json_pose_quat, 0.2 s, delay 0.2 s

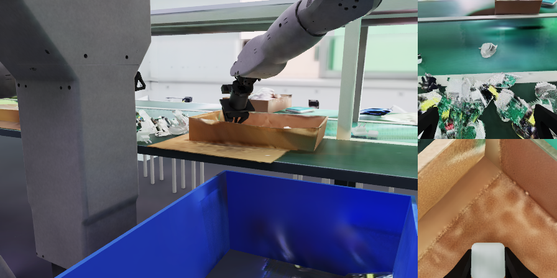R 568 -66 31, 34 40 -85, 77 -64 0, 29. L 450 264 161, 94 5 -34, 4 -100 -3, 89. Camera -496 -616 231, 84 50 -20, 51 -86 0
{"right": {"position": [0.568, -0.066, 0.031], "rotation": [0.114, -0.872, -0.406, -0.248], "gripper": 0.029}, "left": {"position": [0.450, 0.264, 0.161], "rotation": [0.023, -0.819, -0.010, -0.574], "gripper": 0.089}}

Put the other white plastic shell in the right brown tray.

{"right": {"position": [0.567, -0.062, 0.032], "rotation": [0.116, -0.870, -0.409, -0.249], "gripper": 0.018}, "left": {"position": [0.451, 0.266, 0.163]}}
